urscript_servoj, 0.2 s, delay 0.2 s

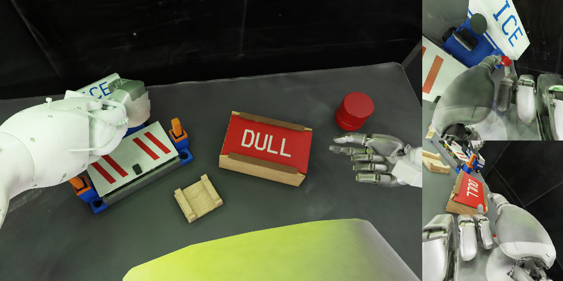R joints 105 -74 -49 95 37 4 -23, 432 -272 133, 42 91 -4, 8 1 100, 26, tips -47 -76 198, -44 -110 198, -25 -78 96, -5 -80 91, 14 -87 81. L joints 111 -17 -67 72 -128 -15 -13, 624 178 111, 69 34 -64, 46 -89 3, 18, tips -44 81 194, -44 108 194, -26 76 99, -5 79 94, 13 84 83. Camera 167 43 784, 44 -7 -90, -16 -99 0
servoj([1.8267, -1.2992, -0.8468, 1.6637, 0.6503, 0.0751, -0.4057]) # right
rq_move(184) # right
set_thumb([-0.047, -0.076, 0.198]) # right
set_index([-0.044, -0.110, 0.198]) # right
set_middle([-0.025, -0.078, 0.096]) # right
set_ring([-0.005, -0.080, 0.091]) # right
set_little([0.014, -0.087, 0.081]) # right
servoj([1.9333, -0.3038, -1.1743, 1.2556, -2.2264, -0.2559, -0.2221]) # left
rq_move(207) # left
set_thumb([-0.044, 0.081, 0.194]) # left
set_index([-0.044, 0.108, 0.194]) # left
set_middle([-0.026, 0.076, 0.099]) # left
set_ring([-0.005, 0.079, 0.094]) # left
set_little([0.013, 0.084, 0.083]) # left

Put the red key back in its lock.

rq_move(182) # right
set_index([-0.044, -0.110, 0.197]) # right
servoj([1.9313, -0.2818, -1.2037, 1.2463, -2.2046, -0.2730, -0.2358]) # left
rq_move(255) # left
set_thumb([-0.045, 0.080, 0.194]) # left
